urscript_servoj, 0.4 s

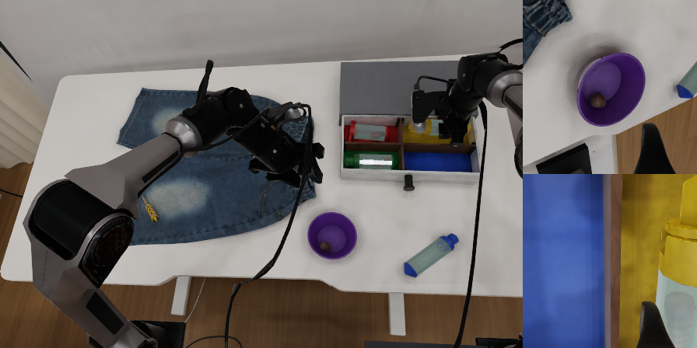R joints 4 134 -98 -1 51 -82, 478 -272 61, 11 -1 -99, 99 -5 11, 35. L joints -29 107 -76 -34 58 -8, 295 27 197, -13 -49 -86, -4 -86 50, 41. Camera 1 1 856, 41 15 -90, 5 -99 -14
servoj([0.0670, 2.3403, -1.7151, -0.0135, 0.8935, -1.4253]) # right
rq_move(166) # right
servoj([-0.5096, 1.8733, -1.3311, -0.5849, 1.0072, -0.1366]) # left
rq_move(150) # left

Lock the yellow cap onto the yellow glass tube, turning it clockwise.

servoj([0.0678, 2.3712, -1.6921, -0.0161, 0.8347, -1.4204]) # right
rq_move(255) # right
rq_move(148) # left
